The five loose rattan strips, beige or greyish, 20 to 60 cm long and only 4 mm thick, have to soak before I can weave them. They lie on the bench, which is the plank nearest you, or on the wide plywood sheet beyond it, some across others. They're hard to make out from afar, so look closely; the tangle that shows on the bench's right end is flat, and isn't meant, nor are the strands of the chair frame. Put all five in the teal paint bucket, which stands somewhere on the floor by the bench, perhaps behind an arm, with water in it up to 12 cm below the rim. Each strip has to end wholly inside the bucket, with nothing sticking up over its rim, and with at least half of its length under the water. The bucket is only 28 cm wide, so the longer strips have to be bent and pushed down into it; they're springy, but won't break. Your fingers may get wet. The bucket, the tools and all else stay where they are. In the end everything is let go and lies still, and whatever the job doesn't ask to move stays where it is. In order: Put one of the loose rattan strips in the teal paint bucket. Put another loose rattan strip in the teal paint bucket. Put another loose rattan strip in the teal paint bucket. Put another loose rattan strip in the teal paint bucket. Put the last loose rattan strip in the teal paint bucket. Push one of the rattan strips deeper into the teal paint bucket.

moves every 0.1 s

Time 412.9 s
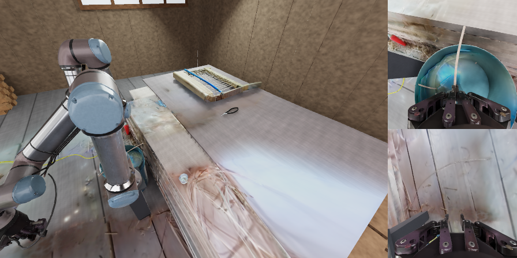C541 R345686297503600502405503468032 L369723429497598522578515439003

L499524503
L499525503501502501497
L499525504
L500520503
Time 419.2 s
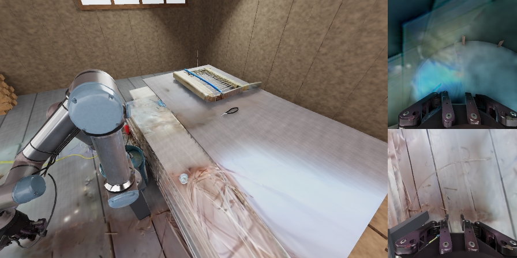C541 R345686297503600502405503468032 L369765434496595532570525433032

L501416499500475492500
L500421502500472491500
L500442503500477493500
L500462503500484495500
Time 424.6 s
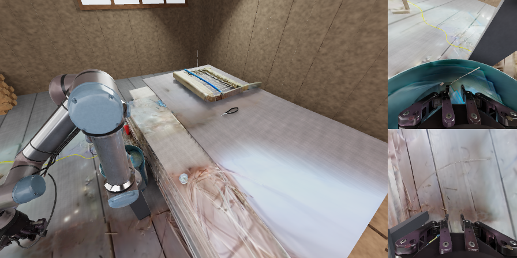C541 R345686297503600502405503468032 L348747438460586533549490587032

hold
hold
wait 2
L500501500500500500488
L500502500500500500488
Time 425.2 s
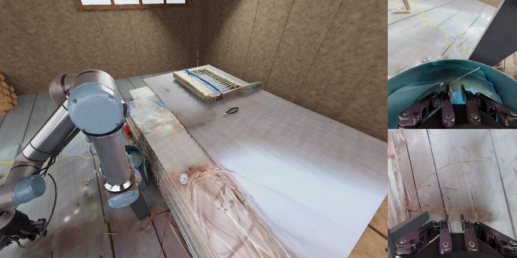C541 R345686297503600502405503468032 L348747438460586532549490587032

L499503500500500500488
L499504500
L499504500
L499504500
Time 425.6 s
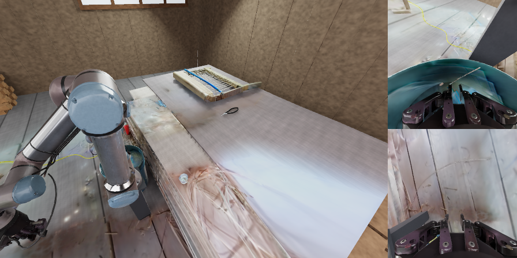C541 R345686297503600502405503468032 L348748439460586532548490587020

L498504499
L498504499
L498504499
L498504499
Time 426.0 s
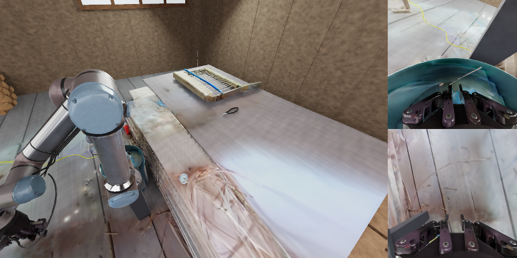C541 R345686297503600502405503468032 L347749439460586532548490587020

L498504499
L498504499
L498504499
L498504499
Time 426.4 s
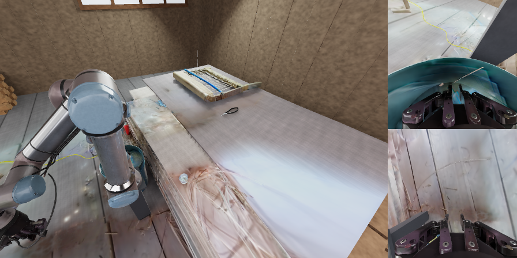C541 R345686297503600502405503468032 L347750439460586532548490587020

L498504499
L498504499
L498504499
L499504500
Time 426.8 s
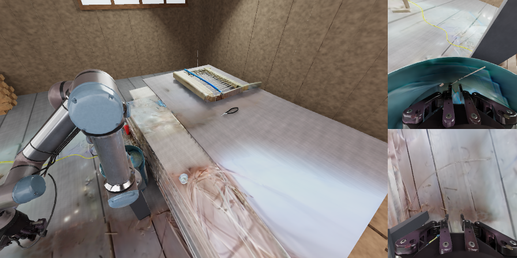C541 R345686297503600502405503468032 L347751439460586532548490587020

L499504500
L499504500
L498504499
L498504499
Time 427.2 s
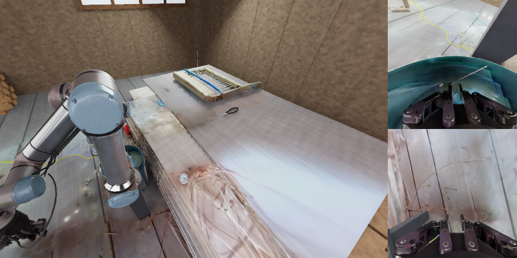C541 R345686297503600502405503468032 L346751439460586532548490587020

L498504499
L498504499
L498504499
L498504499
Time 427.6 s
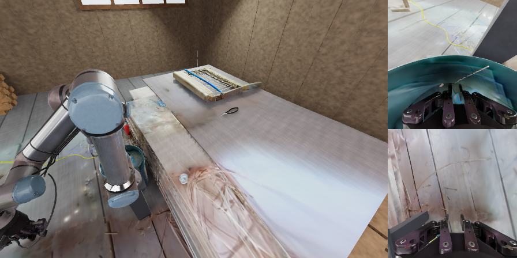C541 R345686297503600502405503468032 L346752439460586532548490587020

L498504499
L499503499
L498502500
L498502500
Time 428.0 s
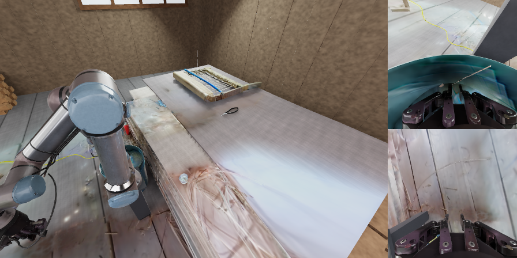C541 R345686297503600502405503468032 L346753439460586532548490587020

L497501500
L496501501
L496500502
L496500502
